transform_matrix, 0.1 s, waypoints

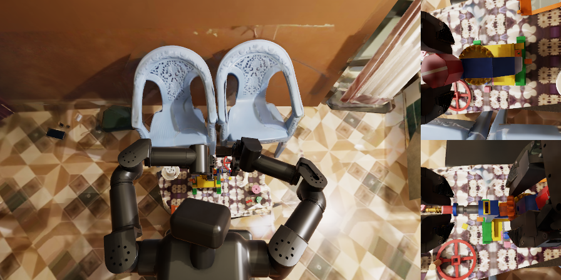R 403 -129 236, -17 17 -97, 99 2 -17, 13. L 399 -18 236, 10 -16 -98, 99 0 10, 42. Camera 35 -27 1405, 43 2 -90, 2 -100 -1
right matrix: 0.013 0.986 -0.168 0.403 0.985 0.016 0.170 -0.129 0.171 -0.168 -0.971 0.236; gripper: 0.013
left matrix: 0.012 0.995 0.101 0.399 0.987 0.005 -0.159 -0.018 -0.159 0.101 -0.982 0.236; gripper: 0.042

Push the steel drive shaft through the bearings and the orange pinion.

right matrix: 0.012 0.987 -0.160 0.403 0.985 0.016 0.172 -0.129 0.173 -0.160 -0.972 0.236; gripper: 0.000
left matrix: 0.012 0.995 0.097 0.398 0.987 0.004 -0.162 -0.018 -0.161 0.097 -0.982 0.236; gripper: 0.048
